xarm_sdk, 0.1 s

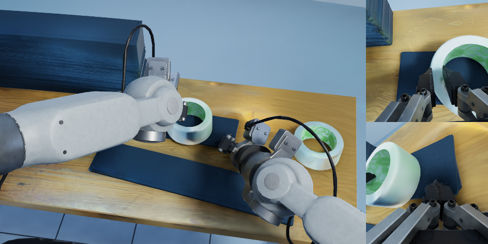R 732 51 17, 69 38 -61, -3 -83 -55, 0. L 765 180 47, 61 5 -79, 8 -100 0, 13. Camera 104 17 806, 64 13 -76, 20 -98 0
right.set_servo_cartesian([731.8, 51.4, 16.7, -137.9, -34.4, -28.9])
right.set_gripper_position(0)
left.set_servo_cartesian([764.8, 180.1, 47.3, -179.9, -38.0, 4.7])
left.set_gripper_position(114)

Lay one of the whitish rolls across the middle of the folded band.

right.set_servo_cartesian([728.2, 49.4, 7.9, -139.0, -33.9, -28.2])
left.set_servo_cartesian([765.3, 178.0, 44.7, -180.0, -37.9, 4.7])
left.set_gripper_position(303)
